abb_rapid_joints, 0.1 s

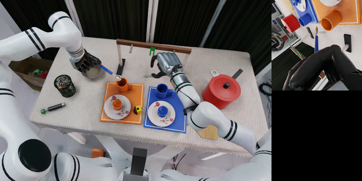R joints 35 -102 55 -118 -19 54 -94, 434 -7 223, -2 74 -67, 93 25 26, 27, tips -22 100 115, -40 122 135, -37 79 86, -44 88 62, -63 86 55. L joints -56 -66 -62 -83 -78 82 67, 440 225 203, 28 -78 -55, 36 62 -70, 7, tips 3 96 106, 24 107 136, 24 83 82, 40 84 70, 57 81 61. Camera 5 1 834, 47 7 -88, 15 -99 0
T_ROB_R: MoveAbsJ [35.1,-102.0,54.6,-118.1,-18.5,53.9,-93.9], vmax, fine, tool0;
T_ROB_R: g_MoveTo 27.3;
T_ROB_R: Set_thumb [-22.1,99.6,115.3];
T_ROB_R: Set_index [-40.4,122.2,135.1];
T_ROB_R: Set_middle [-36.9,78.9,86.1];
T_ROB_R: Set_ring [-44.1,87.6,62.0];
T_ROB_R: Set_little [-63.3,85.8,54.7];
T_ROB_L: MoveAbsJ [-56.3,-65.9,-62.1,-82.7,-78.4,81.8,67.3], vmax, fine, tool0;
T_ROB_L: g_MoveTo 7.1;
T_ROB_L: Set_thumb [2.8,96.2,106.0];
T_ROB_L: Set_index [23.8,107.2,136.4];
T_ROB_L: Set_middle [24.2,83.2,81.7];
T_ROB_L: Set_ring [39.9,83.9,69.9];
T_ROB_L: Set_little [57.1,81.4,60.8];

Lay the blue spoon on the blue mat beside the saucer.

T_ROB_R: g_MoveTo 27.6;
T_ROB_L: MoveAbsJ [-59.4,-68.1,-62.1,-86.7,-77.7,84.0,54.8], vmax, fine, tool0;
T_ROB_L: g_MoveTo 0.0;
T_ROB_L: Set_thumb [2.9,96.2,106.3];
T_ROB_L: Set_middle [24.1,83.2,81.6];
